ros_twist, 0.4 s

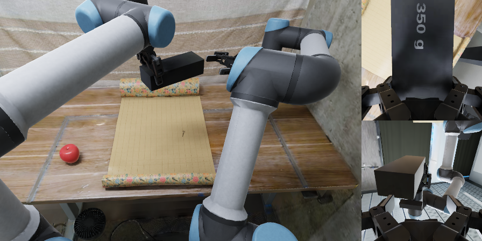R 539 -181 402, -35 92 18, -94 -35 -4, 85. L 487 29 399, 8 -14 -99, -88 -48 0, 74. Camera -203 -12 817, 74 -5 -67, -7 -100 0

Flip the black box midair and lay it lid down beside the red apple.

right_twist: {linear: {x: 0.014, y: 0.004, z: 0.006}, angular: {x: 0.10, y: 0.07, z: -0.02}}
right_gripper: {position: 0.085}
left_twist: {linear: {x: 0.007, y: -0.005, z: 0.022}, angular: {x: 0.01, y: 0.00, z: -0.13}}
left_gripper: {position: 0.051}
